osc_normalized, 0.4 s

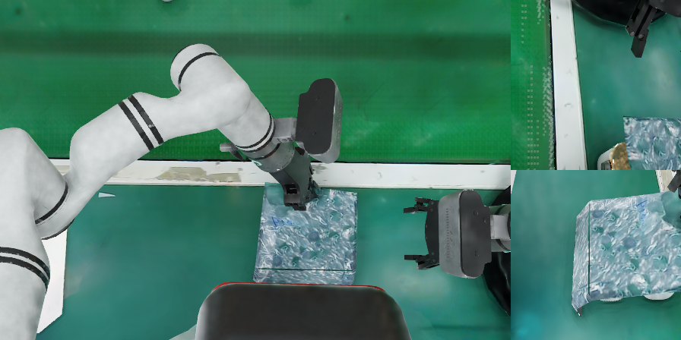R 188 -214 128, 0 42 -91, 100 0 0, 63. L 250 -59 134, -24 -41 -88, -97 11 22, 8. Camera 134 19 1059, 15 0 -99, 2 -100 0

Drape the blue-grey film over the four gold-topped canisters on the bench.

[0.000, 0.000, 0.000, 0.000, 0.000, 0.000, -1.00, 0.212, 0.000, -0.179, 0.003, -0.126, 0.009, 1.00]
